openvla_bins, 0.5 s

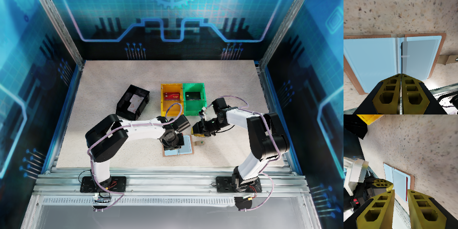R 112 94 979, -76 40 52, 65 33 69, 21. L 28 161 972, 26 49 83, 96 -21 -18, 0. Camera 942, 1 -50 -87

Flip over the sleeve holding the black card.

128 128 128 128 128 128 58 123 134 134 128 128 128 0
